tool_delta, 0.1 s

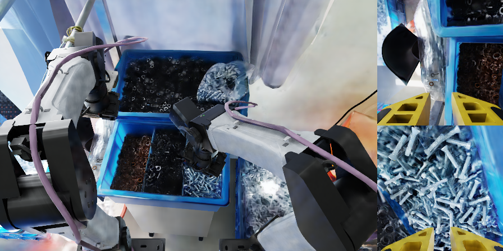R 40 649 298, 1 99 13, 88 5 -47, 14. L -224 565 407, -15 96 22, 99 16 -5, 19. Camera 710, 0 83 55, 100 0 0

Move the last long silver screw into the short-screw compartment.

R543489474501502508499 L500500500500500500499
